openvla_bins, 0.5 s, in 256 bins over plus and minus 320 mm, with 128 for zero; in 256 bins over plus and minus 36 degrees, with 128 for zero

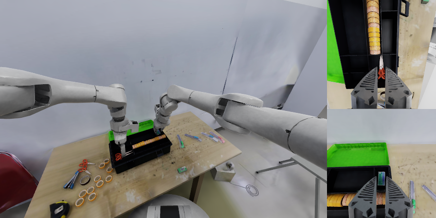R -38 154 856, -18 56 81, 91 -21 35, 31. L -238 260 707, -8 89 46, 42 44 -79, 26. Base. Camera 672, -1 -87 -50

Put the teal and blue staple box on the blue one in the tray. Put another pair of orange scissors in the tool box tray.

128 126 127 130 129 128 71 128 126 128 129 127 129 59 128 128 128
